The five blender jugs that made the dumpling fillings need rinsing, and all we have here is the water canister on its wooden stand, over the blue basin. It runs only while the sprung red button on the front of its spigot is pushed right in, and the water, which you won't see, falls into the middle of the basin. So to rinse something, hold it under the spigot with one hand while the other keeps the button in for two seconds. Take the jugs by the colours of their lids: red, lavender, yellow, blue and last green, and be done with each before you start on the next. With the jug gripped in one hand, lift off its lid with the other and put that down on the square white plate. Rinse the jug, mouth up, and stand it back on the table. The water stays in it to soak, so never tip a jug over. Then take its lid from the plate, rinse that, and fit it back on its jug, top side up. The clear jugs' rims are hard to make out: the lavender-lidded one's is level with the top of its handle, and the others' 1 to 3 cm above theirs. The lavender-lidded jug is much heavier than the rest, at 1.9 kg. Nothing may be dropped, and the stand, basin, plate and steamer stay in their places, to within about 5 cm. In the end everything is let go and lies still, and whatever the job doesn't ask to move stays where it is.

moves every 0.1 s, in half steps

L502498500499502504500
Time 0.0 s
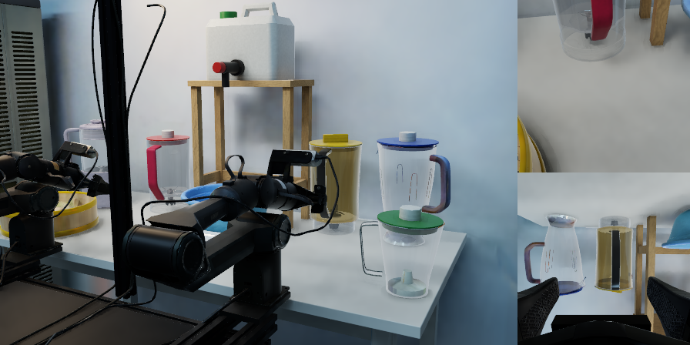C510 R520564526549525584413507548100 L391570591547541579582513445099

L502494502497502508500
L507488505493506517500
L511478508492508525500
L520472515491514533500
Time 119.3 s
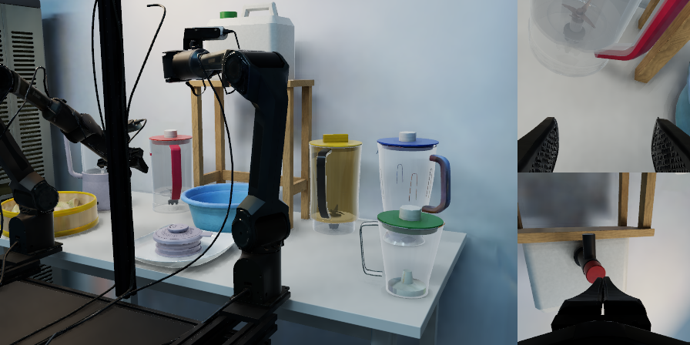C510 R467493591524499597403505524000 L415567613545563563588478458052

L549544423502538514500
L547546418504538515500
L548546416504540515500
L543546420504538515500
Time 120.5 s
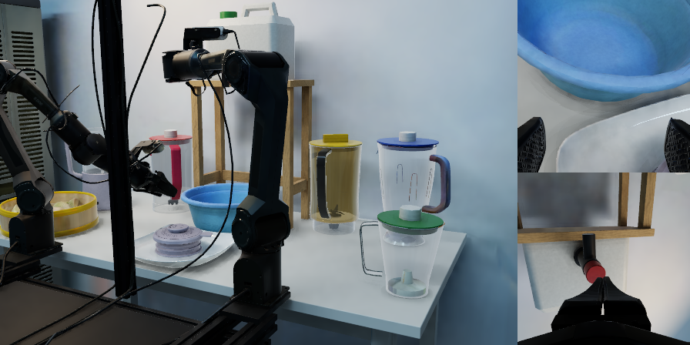C510 R467493591524499597403505524000 L441574579569559543558491419065

L515536419506524515500
L513532419508522515507
L513526419508522515507
L510524425508520515500
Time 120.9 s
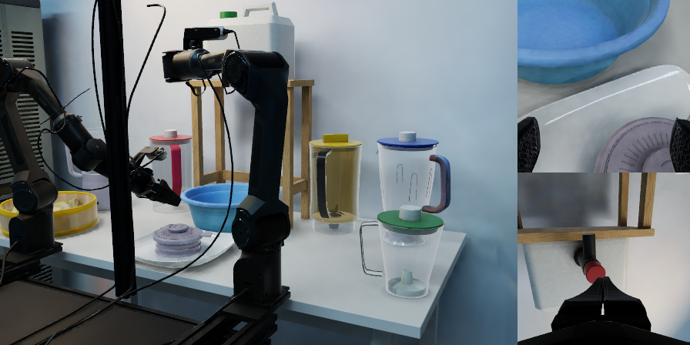C510 R467493591524499597403505524000 L445576567570559539551496414071

L502524446506516513500
L497522453506514513500
L497522457506512513500
L497520457506514513500
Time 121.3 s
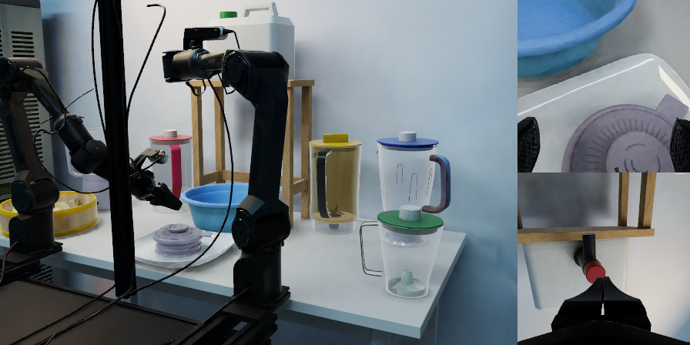C510 R467493591524499597403505524000 L446576561570560538549498413071

L496522463506512513500
L495520467506512511500
L494520471506512511500
L494520473504512511500
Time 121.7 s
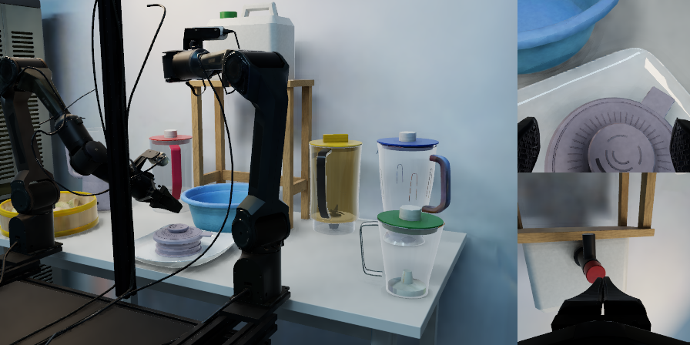C510 R467493591524499597403505524000 L447576557570560539548500412071

L494520473504512511500
L492520472504512511500
L492520476504512511500
L493520483504512511500
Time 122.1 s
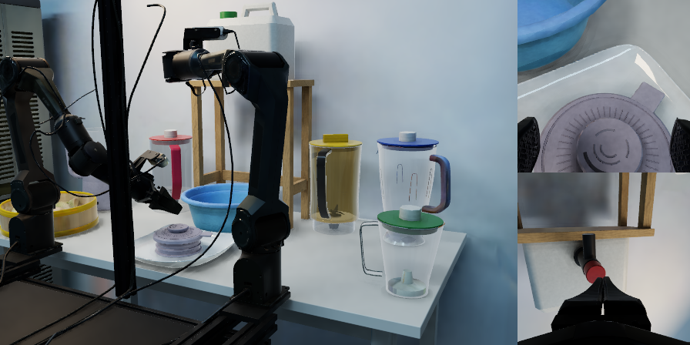C510 R467493591524499597403505524000 L447576555570560539547501412071

L492520487504512511500
L492520489502510511500
L492520489502510511500
L492520489503510509500
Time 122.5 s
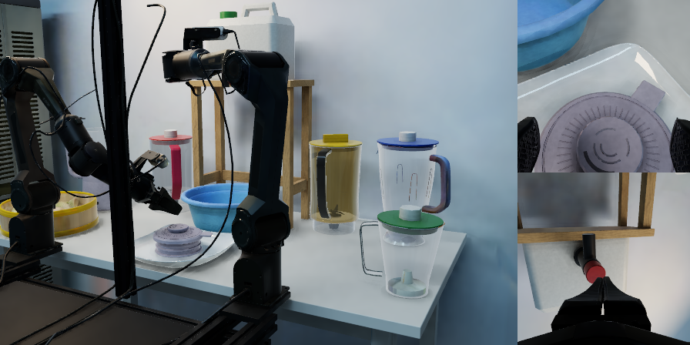C510 R467493591524499597403505524000 L447576555570560539546503411071

L492518489503510509500
L493514491501508506500
L495512493501506506500
L496508497
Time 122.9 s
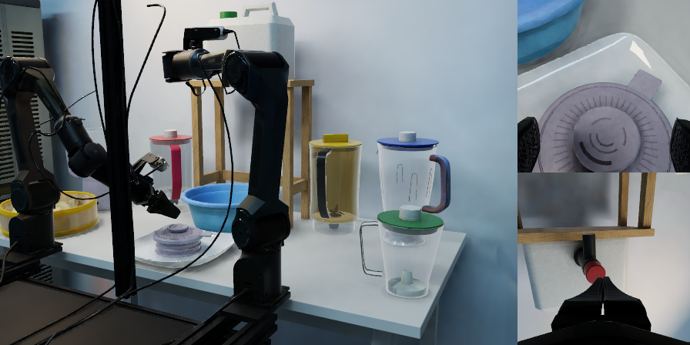C510 R467493591524499597403505524000 L447578553569562537543505410071

L498504500
hold
hold
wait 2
L502506502
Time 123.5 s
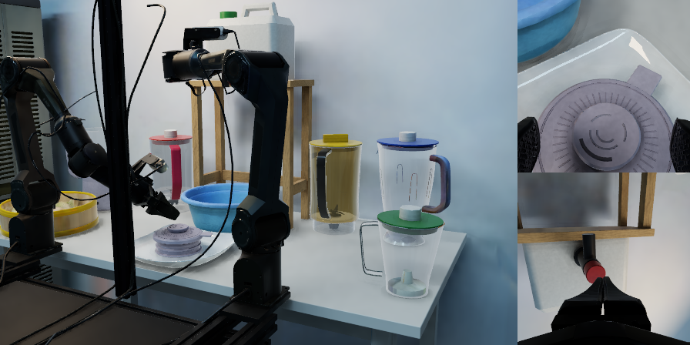C510 R467493591524499597403505524000 L446579553569563536542506410071

L506512503
L512524504
L517532507
L519538507498500498500
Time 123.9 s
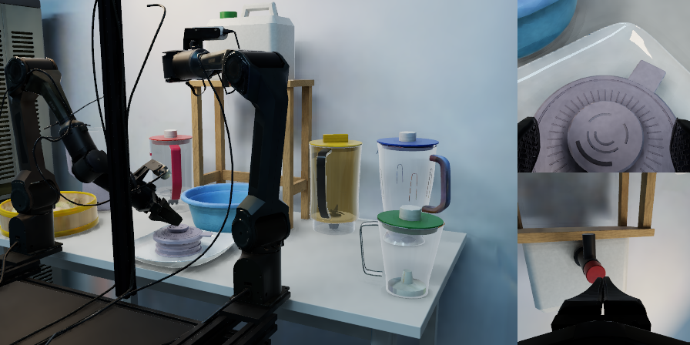C510 R467493591524499597403505524000 L448583554569563536542507409071

L521538507
L519530507
L517520509
L511508506499498496495
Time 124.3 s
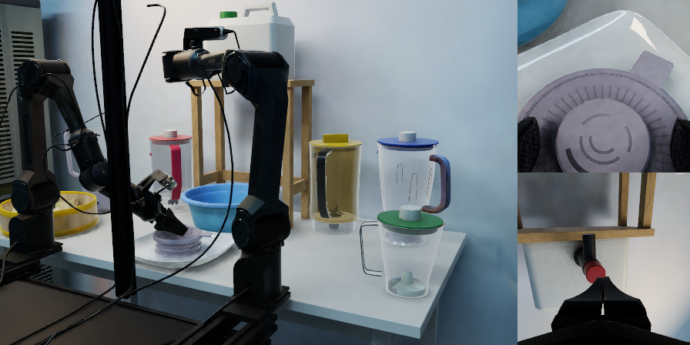C510 R467493591524499597403505524000 L450588555569563535541506409071

L507500505499496496495
L503496505
L503494507
L503494507
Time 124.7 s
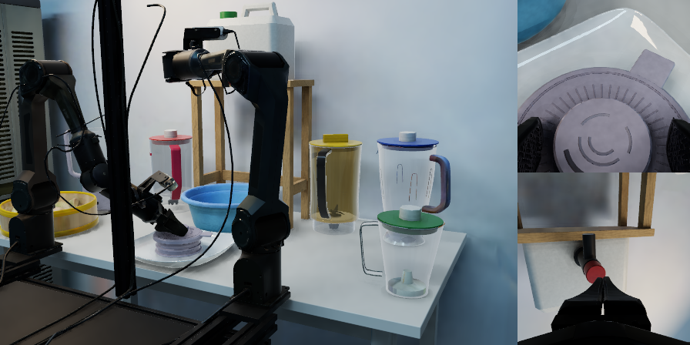C510 R467493591524499597403505524000 L451589555569563535541505409067

L503494507
L503494507501498496492
L503494505500498498492
L502496500
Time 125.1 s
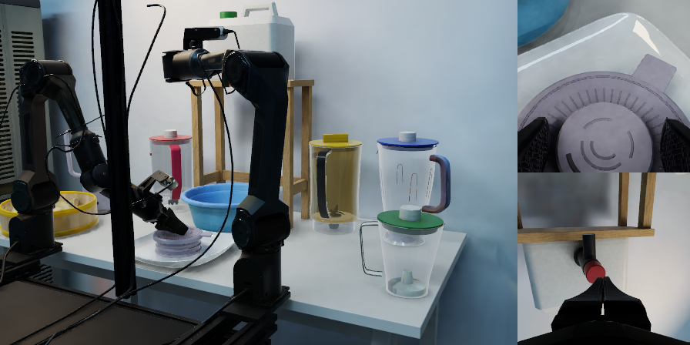C510 R467493591524499597403505524000 L451589555569563536542505409060

hold
hold
hold
L502498500500500498460
L502498500500500498460
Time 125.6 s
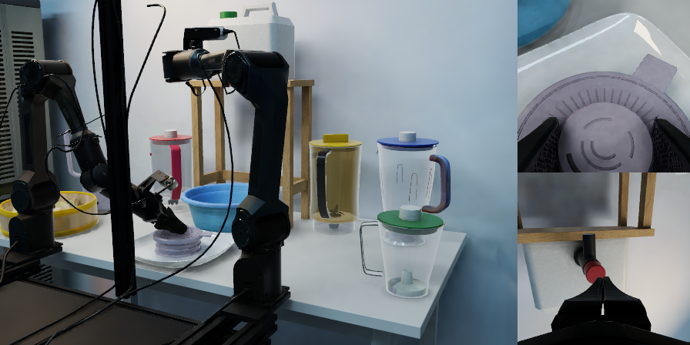C510 R467493591524499597403505524000 L451589555569563536542505410049

L502498500500500500460
L502498500500500500460
L502498500500500500460
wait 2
L502488498
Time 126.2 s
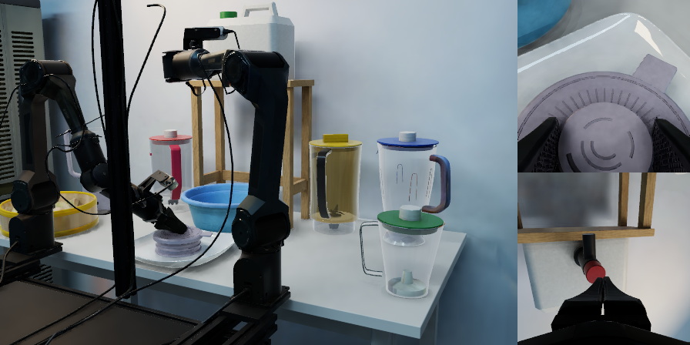C510 R467493591524499597403505524000 L451588555569563536542505410049

L500478498
L500464498
L500456498
L507456497498508498490
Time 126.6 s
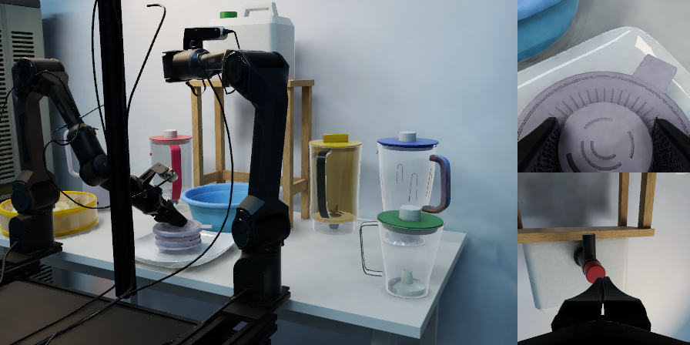C510 R467493591524499597403505524000 L451583556569562537543506410049

L513460496500516498490
L523456496500528498490
L533450493500538498490
L541436496503546496490
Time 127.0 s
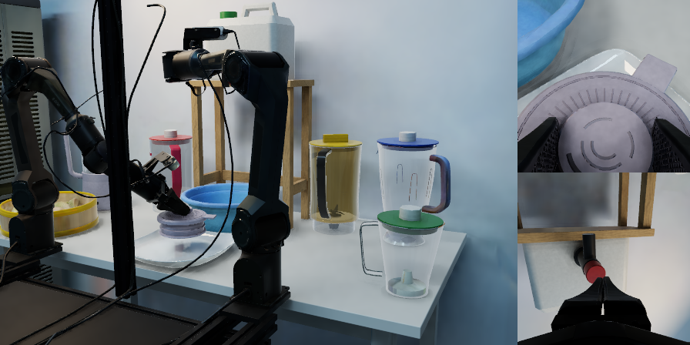C510 R467493591524499597403505524000 L455577557573562528531505405049

L542426501503548496490
L529442498503536496490
L523444510502526498490
L523442524502516500490
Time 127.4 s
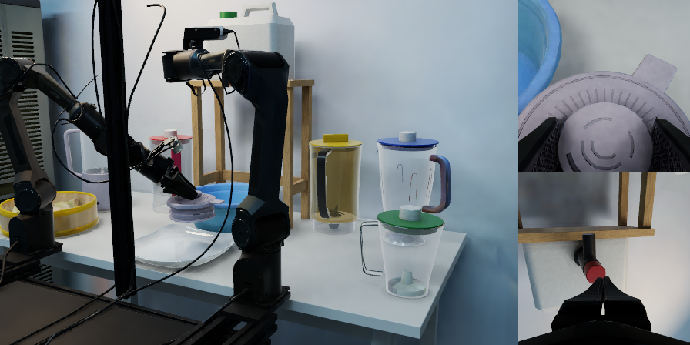C510 R467493591524499597403505524000 L460568559578561514514505401049

L525434534500514500490
L527438547502506498490
L527448557500500500490
L526456565500496502490
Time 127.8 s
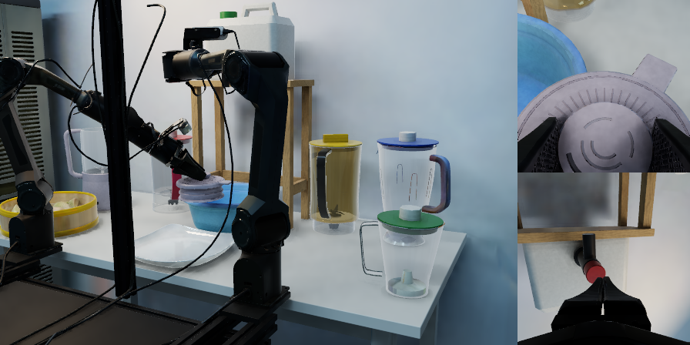C510 R467493591524499597403505524000 L465558568579560514513505401049

L517474543
L517482547499492504490
L517484557499488504490
L523480572497484504490
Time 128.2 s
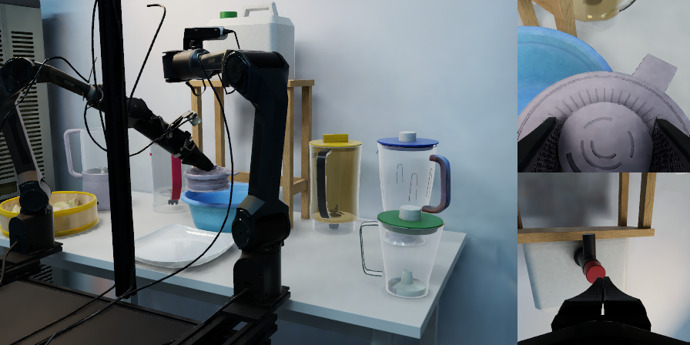C510 R467493591524499597403505524000 L468555578577562518518506402049

L516484553500488502490
R502500502 L516484553498486500490
R505500507 L517484561498484500490
R504498511 L519482572498482502490
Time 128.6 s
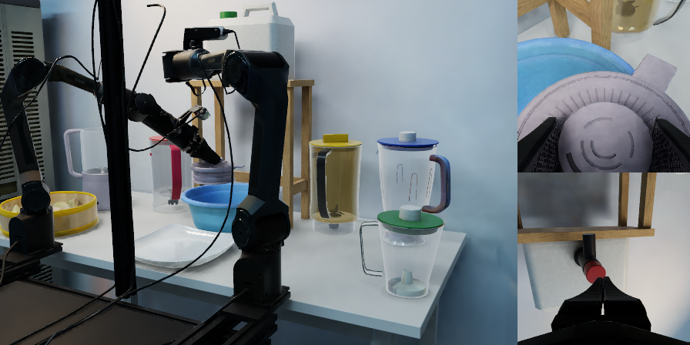C510 R467493591524499597403505524000 L471552589574562525527506404049

R505498509 L514486553498486500490
R507498517 L511488546500488500490
R508498524 L510490542500488500490
R510498528 L512488542498488500490
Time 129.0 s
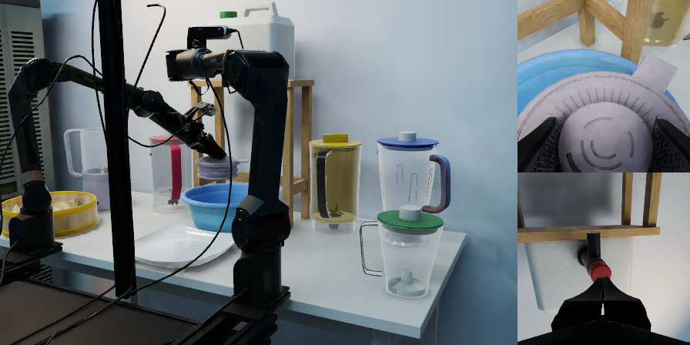C510 R469493593525498597403504525000 L473551597572562530534506406049

R506502527 L508488538498488500490
R504504527 L508490530498490500490
R504504527 L505492521500494500490
R504504527 L503494517500496500490
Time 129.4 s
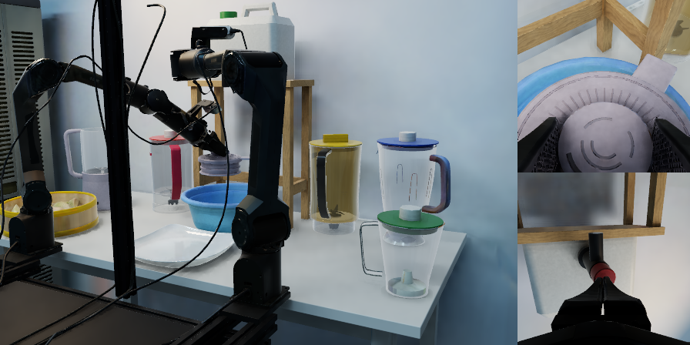C510 R471492596525498597403504525000 L474550602570563534539506408049

R504504525 L504492515
R503504523 L504492511500496498490
R503502523 L503492507
R506504525 L502494502
